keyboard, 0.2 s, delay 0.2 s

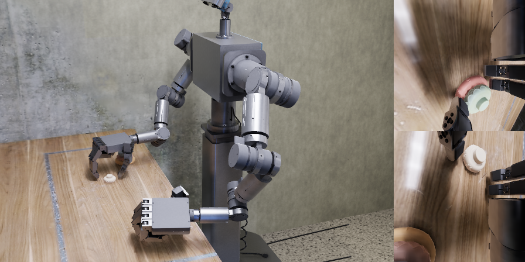R -370 852 1818, -3 99 -15, 96 -1 -29, 77, tips -105 -34 153, -148 -116 151, -123 -135 153, -51 -80 42, -35 -101 41. L -139 849 1376, -16 88 44, -73 20 -66, 58, tips -107 46 148, -135 118 145, -102 124 142, -47 84 39, -29 104 39. Base. Head 0 60. Camera 878, 0 34 94, 100 0 0

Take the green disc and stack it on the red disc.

R> f1 s2 x14 index 1 1 0 middle 2 2 0 L> x5
